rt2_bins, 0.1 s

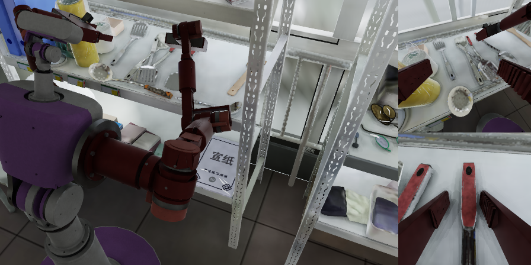R 887 -46 16, 72 12 -68, 17 -99 0, 44. L 578 179 204, 78 -26 -57, -35 -94 -5, 92. Base. Head 0 46. Camera -343 -620 867, 64 28 -71, 40 -92 0

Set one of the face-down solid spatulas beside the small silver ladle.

0 128 128 128 128 128 128 152 128 128 128 128 128 128 0 128 128 128 128 128
